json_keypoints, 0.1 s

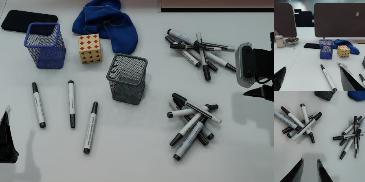R 335 -226 132, 19 51 -84, 98 -4 19, 25. L 247 291 160, 100 -3 -1, -3 -100 1, 88. Camera -24 -16 687, 53 3 -85, 1 -100 -2
{"right": {"points": [312.3, -286.5, 232.9, 313.1, -225.0, 127.5, 357.0, -226.8, 136.2]}, "left": {"points": [127.1, 294.6, 161.1, 245.6, 237.6, 160.1, 248.5, 345.2, 159.2]}}

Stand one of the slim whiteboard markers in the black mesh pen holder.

{"right": {"points": [343.6, -282.2, 217.4, 318.1, -213.2, 120.1, 360.8, -205.0, 124.5]}}
